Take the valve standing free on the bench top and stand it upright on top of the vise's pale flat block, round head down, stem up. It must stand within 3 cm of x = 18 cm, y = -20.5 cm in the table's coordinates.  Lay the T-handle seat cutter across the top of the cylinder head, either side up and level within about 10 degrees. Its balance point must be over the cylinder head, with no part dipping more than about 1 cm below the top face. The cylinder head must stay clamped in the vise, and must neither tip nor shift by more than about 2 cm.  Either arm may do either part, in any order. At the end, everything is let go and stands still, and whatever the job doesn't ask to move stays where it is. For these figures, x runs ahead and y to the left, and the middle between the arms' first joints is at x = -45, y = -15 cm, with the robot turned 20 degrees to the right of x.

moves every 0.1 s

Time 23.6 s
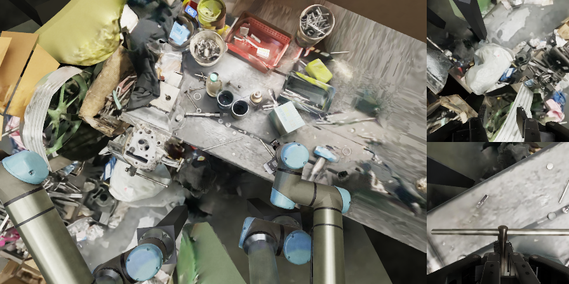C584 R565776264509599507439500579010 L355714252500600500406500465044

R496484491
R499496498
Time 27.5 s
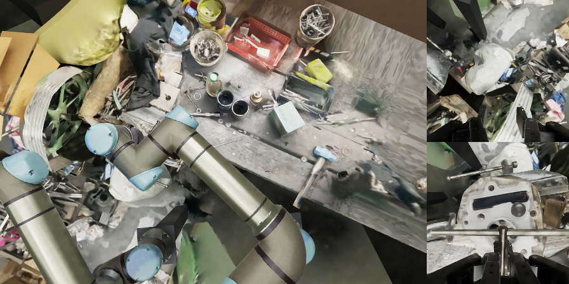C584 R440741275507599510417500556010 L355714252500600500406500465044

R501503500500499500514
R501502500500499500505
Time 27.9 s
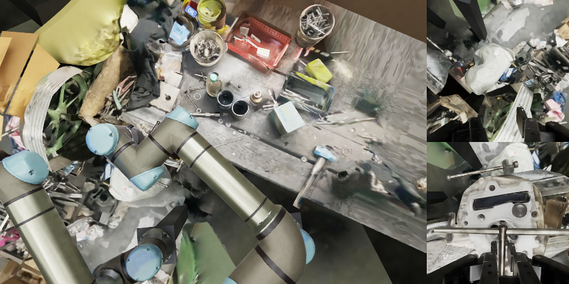C584 R440742275507599510417500555023 L355714252500600500406500465044

R500493501500500500540
R501488500500500500532
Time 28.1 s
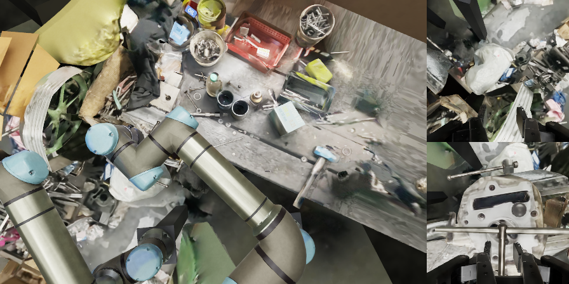C584 R440741275507599510417501555033 L355714252500600500406500465044

R500483500500500500528
R500483500500500500515
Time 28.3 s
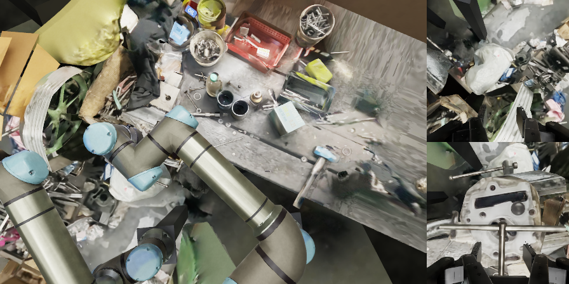C584 R440738275507599510417501555060 L355714252500600500406500465044

R500488500
R500495500
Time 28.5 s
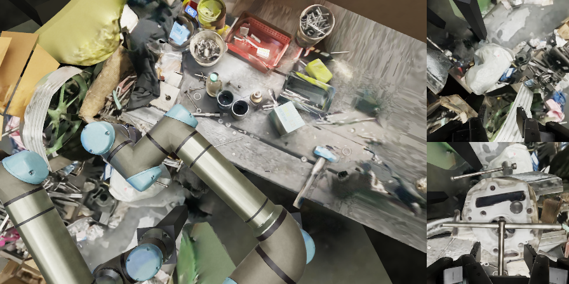C584 R440736275507599510417501555061 L355714252500600500406500465044

hold
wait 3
R499488501
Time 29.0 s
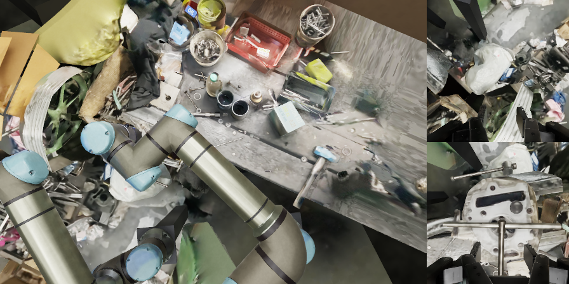C584 R440735275507599510417501555061 L355714252500600500406500465044

R499462501
R499440501
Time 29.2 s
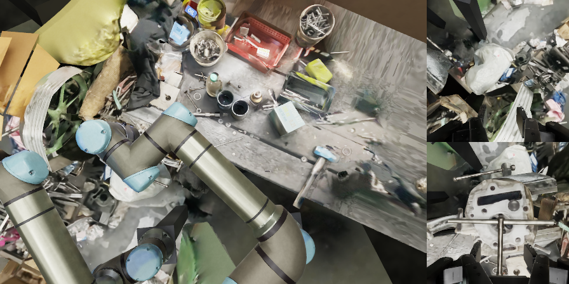C584 R440727275507599510417500555061 L355714252500600500406500465044

R501446499
R501473499
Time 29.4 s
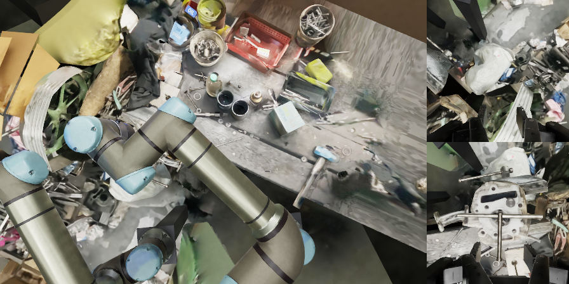C584 R440717275507599510417500555061 L355714252500600500406500465044

R501495500
R500502501
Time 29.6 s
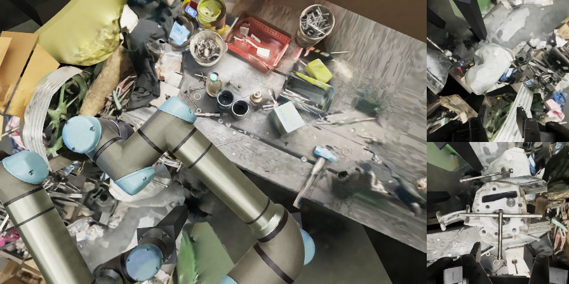C584 R440717275507599510417500555061 L355714252500600500406500465044

R499502501
hold
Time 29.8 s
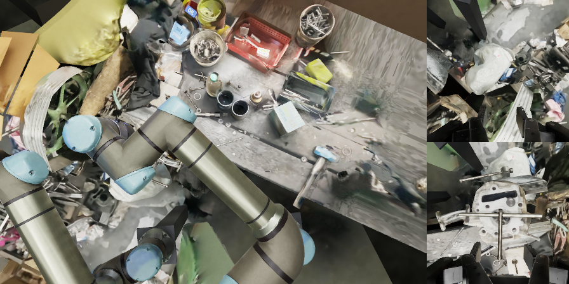C584 R440717275507599510417501556061 L355714252500600500406500465044

hold
hold
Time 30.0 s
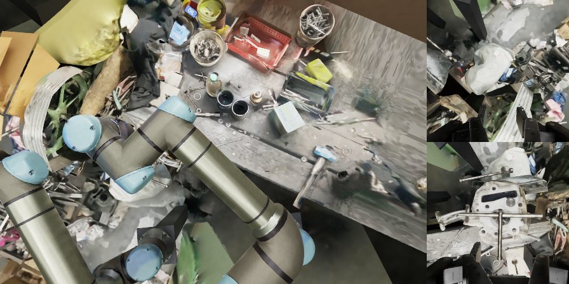C584 R440717275507599510417501556061 L355714252500600500406500465044

hold
hold
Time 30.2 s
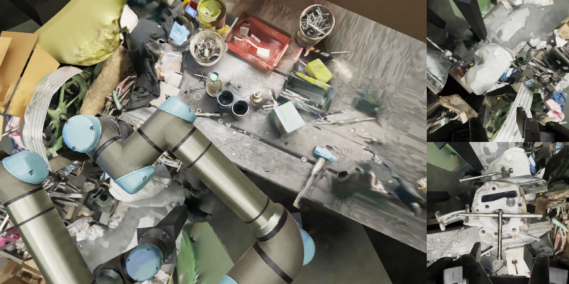C584 R440717275507599510417501555061 L355714252500600500406500465044

hold
hold
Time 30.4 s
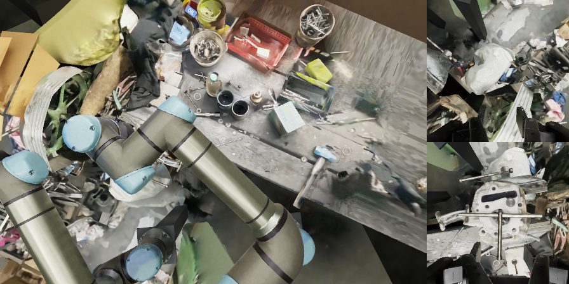C584 R440717275507599510417501555061 L355714252500600500406500465044

hold
hold
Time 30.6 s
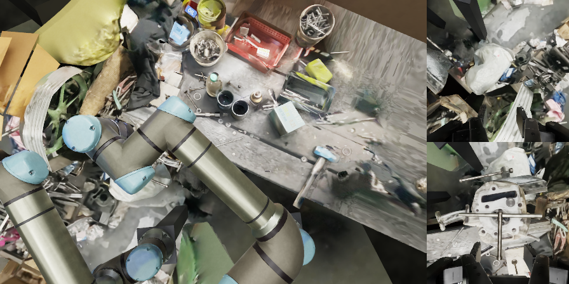C584 R440717275507599510417501555061 L355714252500600500406500465044

hold
hold
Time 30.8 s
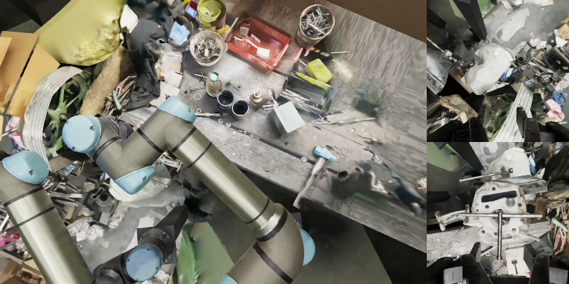C584 R440717275507599510417501555061 L355714252500600500406500465044

hold
hold
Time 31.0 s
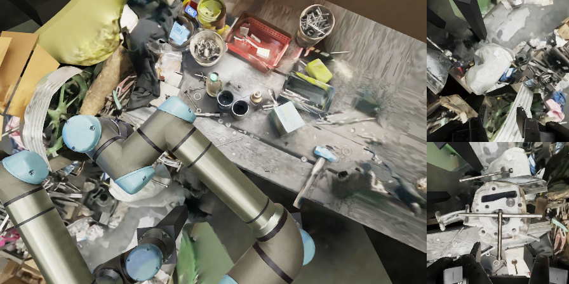C584 R440717275507599510417501555061 L355714252500600500406500465044

done
